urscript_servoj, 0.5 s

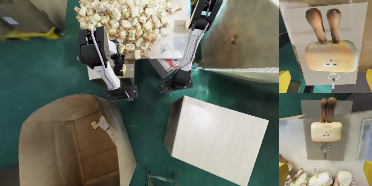R joints -25 156 145 -75 -1 79, 477 -401 133, 5 -1 -100, -97 24 -5, 94. L joints -3 107 34 -19 -2 -81, 215 172 54, -4 3 -100, 97 -22 -5, 94. Camera -115 23 866, 14 5 -99, -16 -98 -8
servoj([-0.4410, 2.7314, 2.5268, -1.3156, -0.0131, 1.3726]) # right
rq_move(1) # right
servoj([-0.0580, 1.8743, 0.5909, -0.3296, -0.0298, -1.4059]) # left
rq_move(2) # left

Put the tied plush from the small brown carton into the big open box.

rq_move(0) # right
servoj([-0.0536, 2.0607, 0.5764, -0.1051, -0.0299, -1.3928]) # left
rq_move(0) # left
